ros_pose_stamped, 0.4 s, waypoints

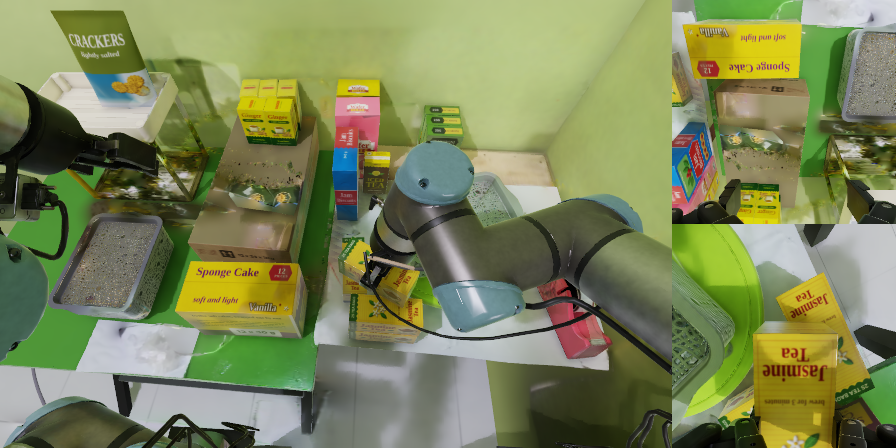R 343 0 183, 8 15 -99, -87 50 0, 50. L 375 360 419, 45 0 -89, 0 100 0, 87. Camera 73 37 771, 53 6 -85, 5 -100 -4
right_pose: {position: {x: 0.3433, y: 0.0003, z: 0.1828}, orientation: {x: -0.500, y: 0.862, z: 0.045, w: 0.072}}
right_gripper: {position: 0.0504}
left_pose: {position: {x: 0.3755, y: 0.3602, z: 0.4193}, orientation: {x: 0.000, y: 0.973, z: 0.001, w: 0.230}}
left_gripper: {position: 0.0873}

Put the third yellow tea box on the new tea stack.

right_pose: {position: {x: 0.3179, y: -0.0086, z: 0.1838}, orientation: {x: -0.584, y: 0.807, z: 0.053, w: 0.073}}
right_gripper: {position: 0.0498}
